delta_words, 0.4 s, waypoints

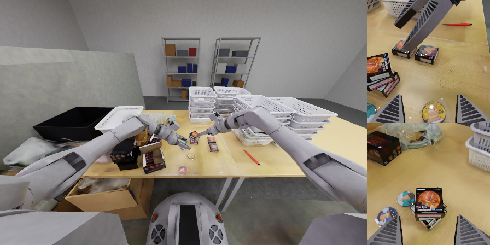R 149 494 620, -43 71 56, 79 0 61, 82. L 25 519 529, 72 66 22, 29 0 -96, 78. Base. Camera 652, 0 54 84, 100 0 0

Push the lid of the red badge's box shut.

done
